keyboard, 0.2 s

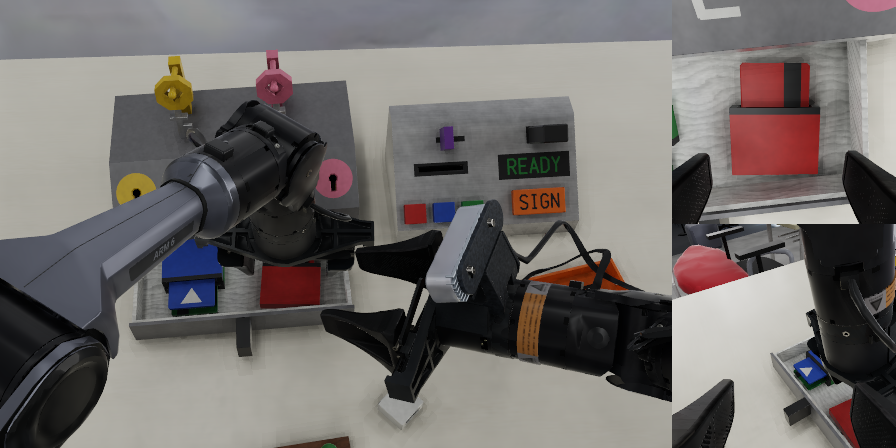R 16 533 285, -88 32 35, 42 16 90, 62. L -46 658 385, 0 99 15, 100 0 -1, 73. Camera 729, 0 84 55, 100 0 0

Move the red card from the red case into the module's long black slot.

L> a1 f8 w2 z6
